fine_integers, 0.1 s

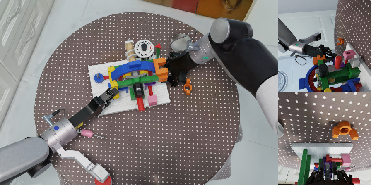R 518 -56 65, -13 53 -84, -97 -25 0, 18. L 435 82 122, 70 -70 -13, -3 15 -99, 16. Camera 123 -6 1075, 32 2 -95, 6 -100 0
51842,-5614,6490,-21475,16650,6324,1827,43508,8153,12232,-6939,18980,-16015,1576

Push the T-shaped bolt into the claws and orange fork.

51835,-5614,6490,-21486,16650,6332,1191,43377,7970,12171,-6932,18997,-16023,0
